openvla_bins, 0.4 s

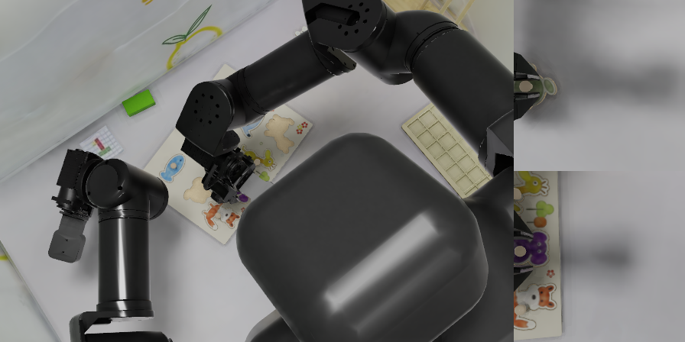R -35 33 1211, 16 28 95, -63 77 -13, 27. L -287 49 1220, -1 16 99, -96 -27 3, 11. Camera 1236, 0 -16 -99

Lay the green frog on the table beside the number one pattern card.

129 129 133 129 128 127 0 129 128 129 127 130 127 65
